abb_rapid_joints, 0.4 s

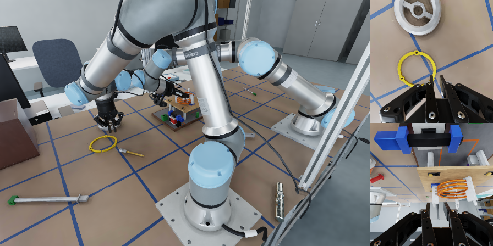R joints 134 -33 38 -46 -131 -27, 507 53 162, 2 -87 -50, 100 3 0, 34. L joints -67 -108 -108 -53 90 48, 557 466 78, 0 0 -100, -43 -90 0, 19. Camera -235 641 579, 66 -52 -54, -63 -78 -1
T_ROB_R: MoveAbsJ [133.8,-33.1,38.1,-46.2,-131.0,-27.1], vmax, fine, tool0;
T_ROB_R: g_MoveTo 34.4;
T_ROB_L: MoveAbsJ [-66.9,-108.3,-108.2,-52.8,89.9,47.9], vmax, fine, tool0;
T_ROB_L: g_MoveTo 19.2;

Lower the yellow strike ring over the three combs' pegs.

T_ROB_R: MoveAbsJ [133.7,-33.5,37.7,-45.6,-131.0,-27.2], vmax, fine, tool0;
T_ROB_R: g_MoveTo 33.8;
T_ROB_L: g_MoveTo 19.9;
